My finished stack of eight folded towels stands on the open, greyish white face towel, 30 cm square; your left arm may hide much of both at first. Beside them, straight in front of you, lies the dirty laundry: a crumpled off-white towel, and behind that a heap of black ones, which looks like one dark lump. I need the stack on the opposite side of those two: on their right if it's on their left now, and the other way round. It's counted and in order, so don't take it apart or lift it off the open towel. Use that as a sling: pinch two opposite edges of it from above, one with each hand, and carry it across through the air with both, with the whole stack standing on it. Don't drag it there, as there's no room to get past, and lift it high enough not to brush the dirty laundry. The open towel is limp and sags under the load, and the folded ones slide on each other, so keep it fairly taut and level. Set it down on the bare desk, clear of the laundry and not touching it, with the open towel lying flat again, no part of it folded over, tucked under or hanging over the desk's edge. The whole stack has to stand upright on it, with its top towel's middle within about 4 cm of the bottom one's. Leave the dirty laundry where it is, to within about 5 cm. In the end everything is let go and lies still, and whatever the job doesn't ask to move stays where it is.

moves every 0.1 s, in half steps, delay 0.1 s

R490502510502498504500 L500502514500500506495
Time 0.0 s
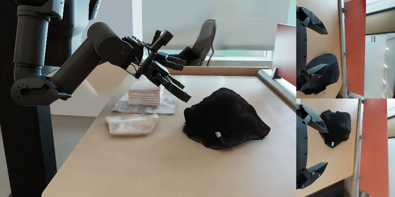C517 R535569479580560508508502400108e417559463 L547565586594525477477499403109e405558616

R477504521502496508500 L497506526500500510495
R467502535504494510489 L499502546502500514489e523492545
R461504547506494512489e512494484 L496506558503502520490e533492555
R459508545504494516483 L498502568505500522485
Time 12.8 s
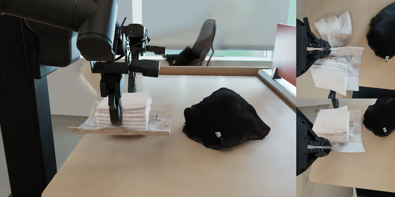C517 R477581450502594535493535407009e413486410 L483582515497594466494466406009e475540619

R510512430e504490500 L502512430
R510520434e508494500 L502520432
R504528436 L498524432e528484443
R504534442 L498532436e529478447
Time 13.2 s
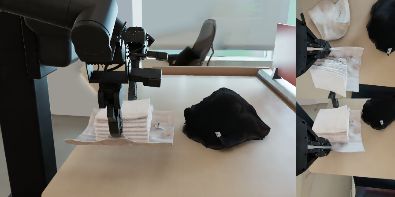C517 R478585436502594535493535407009e414486410 L484586501497594465494465406009e480538608

R507540444 L501536444
R505546458 L497544456
R503548470 L497546466
R500544486 L494542482e508490482
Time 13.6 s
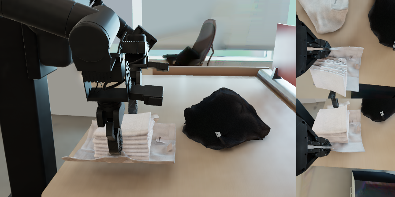C517 R479594427503594535492535407009e417488410 L485595492498594466493466406009e483536600

R500540494 L492536490e510488492
R502534498 L496530498
R502532498 L496528498
R500534492 L494530504
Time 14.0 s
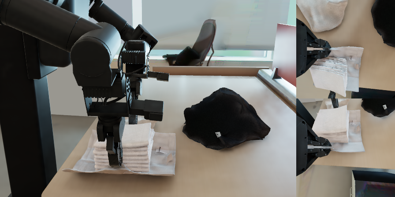C517 R479601426503594535492535407009e419490410 L485602492498594466493466406009e483536599

R498536488 L494534508
R498534488 L494534510
R500530492 L494530508
R500524494 L494524506
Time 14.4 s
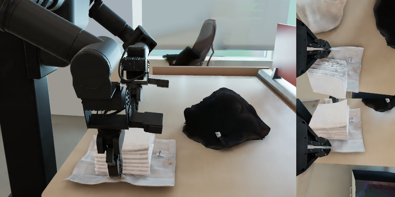C517 R479608423503594534492534406009e421493411 L485609494498594466493466406009e482537600

R500520496 L494518504
R500514498 L494512502
R500512500 L494512502
R500514500 L494514502
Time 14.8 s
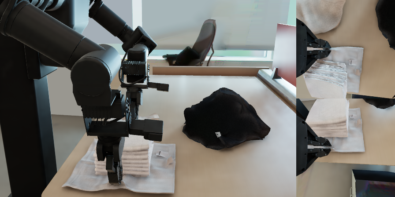C517 R479611422503594534492535407009e422494411 L485611494498594466493466406009e482538600

R500516498 L494514502
R500516498 L494514502
R500510498 L494512502
R500506498 L494508502
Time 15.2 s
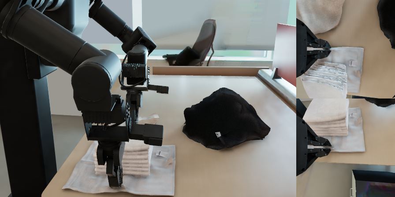C517 R479613423503594535492535407009e423495411 L485614494498594465493465407009e481538601

R500502496 L494504502
R500502496 L494504502
R500502496 L496504502
R500502496 L496502502
L496502502
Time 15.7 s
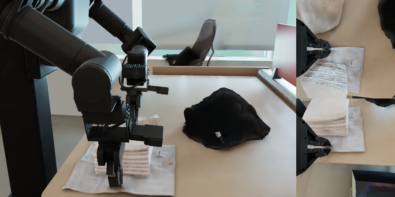C517 R479614423503594535492535407009e424495411 L485614495498594465493465407009e481539601

hold
hold
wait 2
R500500498498500500522 L500500500500500500522
R500498498498500500522 L500500500500500500522
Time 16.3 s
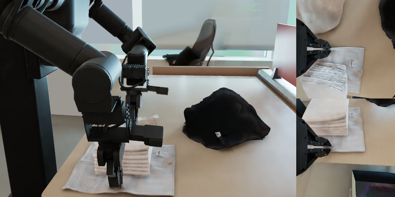C517 R479614422502594534493534406011e424495411 L484614495497594465493465406011e481539601

R500492500500500500518 L500494500500500500518
R502486510504500500507 L500482494498500500508
R504462504 L502458500
R504440498 L506438506
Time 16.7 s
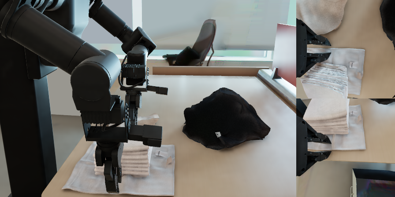C517 R478611420501594533492533406030e422494411 L484612497496594467493467406028e481538602

R508428488 L508426510
R508428486 L508424514
R508438486 L508432512
R508446488 L508440510
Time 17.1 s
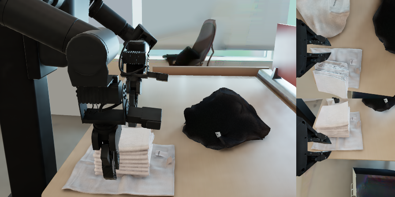C517 R478598416502594534492534406030e419490410 L484599501496594467494466406028e483535607

R508468498 L504464504
R508486506 L504484496
R504496510 L502492494
R504496510 L502492494
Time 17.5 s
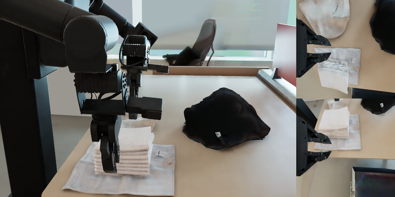C517 R478595415502594534492534406030e418488410 L485596502497594466493466406028e484534609

R504496510 L502494494
R504498510 L502494494
R504498508 L502494496
R502498504 L502494496
L502496496
hold
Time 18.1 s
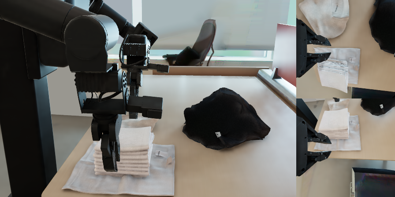C517 R478594415502594534492534406030e418488410 L485595501497594466493466406028e484534609

hold
hold
hold
hold
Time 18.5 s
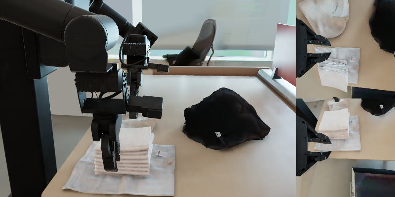C517 R478594416502594534492534406030e418488410 L485595501497594466493465406028e484534609

hold
hold
hold
hold
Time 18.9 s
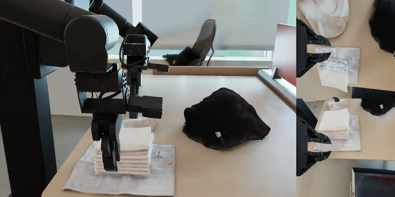C517 R478594416502594534492534406030e418488410 L485595501497594466493465406028e484534609

hold
hold
hold
hold
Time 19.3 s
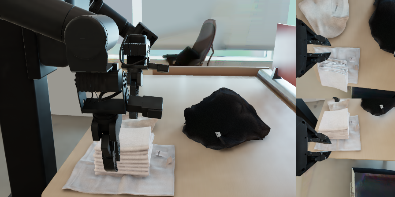C517 R478594416502594534492534406030e418488410 L485595501497594466493465406028e484534609

done
